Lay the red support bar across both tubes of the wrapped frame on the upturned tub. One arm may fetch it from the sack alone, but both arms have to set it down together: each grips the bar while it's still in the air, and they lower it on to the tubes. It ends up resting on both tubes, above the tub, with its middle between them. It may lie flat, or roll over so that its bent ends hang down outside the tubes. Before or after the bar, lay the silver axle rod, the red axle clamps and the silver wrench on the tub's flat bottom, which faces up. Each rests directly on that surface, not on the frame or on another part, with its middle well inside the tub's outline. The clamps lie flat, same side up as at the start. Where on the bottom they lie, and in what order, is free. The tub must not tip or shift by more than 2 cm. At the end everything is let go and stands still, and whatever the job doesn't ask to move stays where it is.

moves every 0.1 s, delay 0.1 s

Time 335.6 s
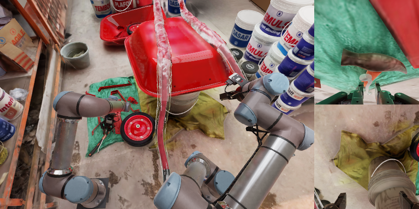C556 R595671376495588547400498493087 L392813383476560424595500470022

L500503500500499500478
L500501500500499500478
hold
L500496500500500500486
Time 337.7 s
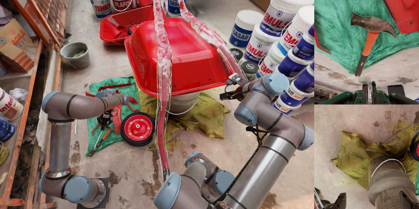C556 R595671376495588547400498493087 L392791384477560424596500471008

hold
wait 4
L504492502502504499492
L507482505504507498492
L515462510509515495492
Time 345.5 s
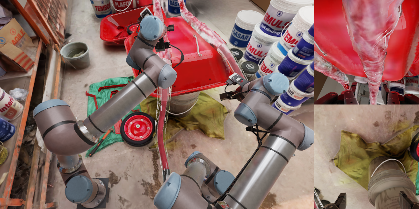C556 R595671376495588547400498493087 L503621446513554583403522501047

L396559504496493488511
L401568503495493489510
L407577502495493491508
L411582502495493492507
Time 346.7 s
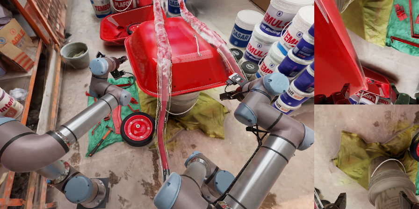C556 R595671376495588547400498493087 L440679450509560579411540480069

L461613515495488501500
L470615518494487502500
L480617521494486504500
L488618524494485506500
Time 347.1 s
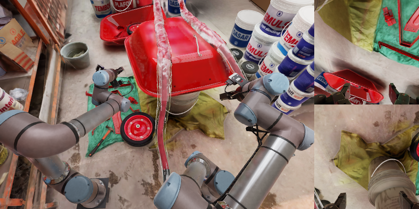C556 R595671376495588547400498493087 L429709455500564577413538468069

L495618526494484508500
L502618527493483509500
L507616529493481511500
L511615531492480513500
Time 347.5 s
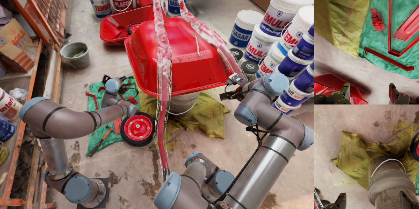C556 R595671376495588547400498493087 L428738461485568572416530454069

L515615532491479515500
L518615532491478517500
L520609531491478518500
L521604530491478518500
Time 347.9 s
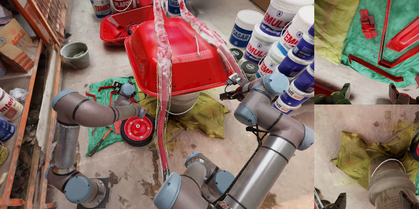C556 R595671376495588547400498493087 L431766469465570562423516438069

L518587526493481516500
L516572521494485514500
L511548515497490510500
L507529509498494506500
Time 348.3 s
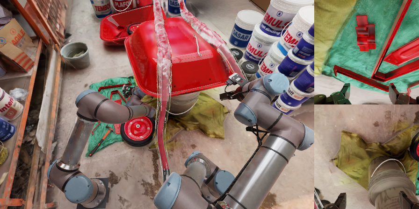C556 R595671376495588547400498493087 L435787475447568550433502426069

L505515505499497503500
L503507503
L502503502
L502501501
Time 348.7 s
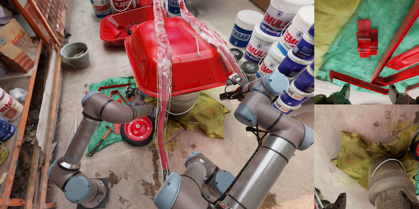C556 R595671376495588547400498493087 L436791476444567548434500424069

hold
hold
hold
hold
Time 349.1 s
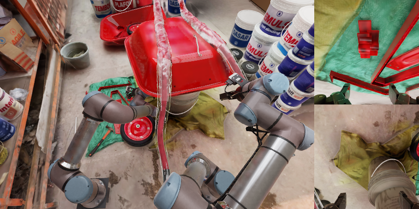C556 R595671376495588547400498493087 L436791476444567548435500424069

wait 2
L500508500
L500518500
L500535500
L500551501500499500500
L501557501
L501560501
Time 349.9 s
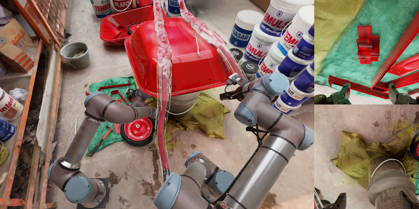C556 R595671376495588547400498493087 L436798476444567548435500424069

L500551500
L500541500
L500531500
L500525500
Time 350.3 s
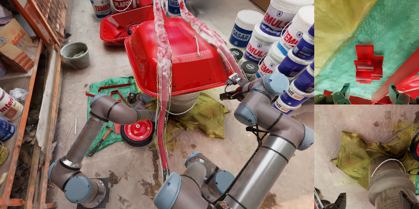C556 R595671376495588547400498493087 L437810476444567548435500424069

L500517500
L500511500
L500506500500500500460
L500503500500500500460
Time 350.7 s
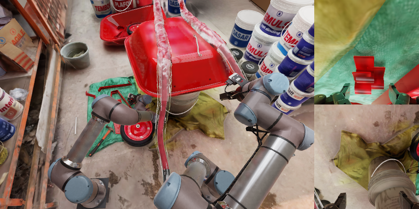C556 R595671376495588547400498493087 L437815476444567548435500424069

L500502500500500500460
hold
L500499500500500500460
L500498500500500500460
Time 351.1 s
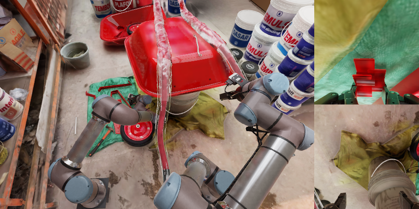C556 R595671376495588547400498493087 L437815476444567548435500424044

L500493500500500500460
L500488500500500500460
L500475500
L500463500
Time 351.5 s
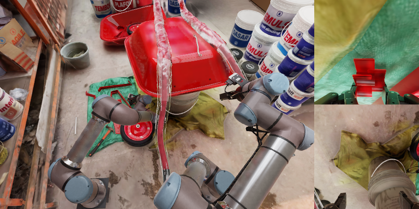C556 R595671376495588547400498493087 L437814476443567548435500424044

L500450500
L500441500
L500442500
L500446500
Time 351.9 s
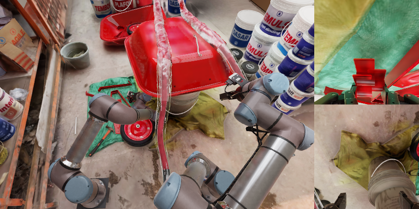C556 R595671376495588547400498493087 L437805476444567548435500424044

L500460500
L500474500
L500485500
L500491500
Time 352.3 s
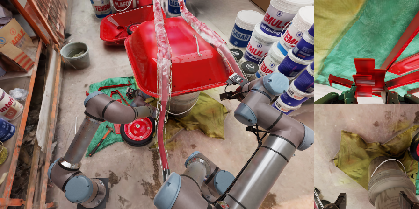C556 R595671376495588547400498493087 L437794476444567548435500424044

L500495500
L500496500
L500497500
hold
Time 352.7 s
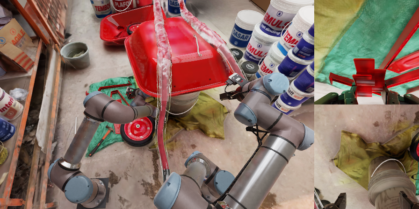C556 R595671376495588547400498493087 L437793476444567548435500424044

hold
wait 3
L498490496501503499490
L496479493502506498490
L493457487504512495490
